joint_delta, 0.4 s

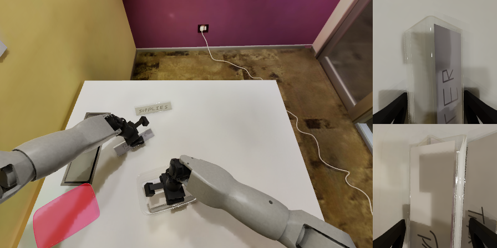R joints -17 -16 62 94 41 -40 78, 308 140 59, -23 29 -93, 94 33 -13, 69. L joints 49 51 -87 -71 38 26 29, 590 308 13, 20 -29 -94, -84 -54 -1, 62. Torso joints -224. Base. Head 0 58. Camera 161 58 838, 53 1 -85, 0 -100 -1

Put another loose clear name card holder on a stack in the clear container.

R501500500500500500501499 L500500499500501502502495
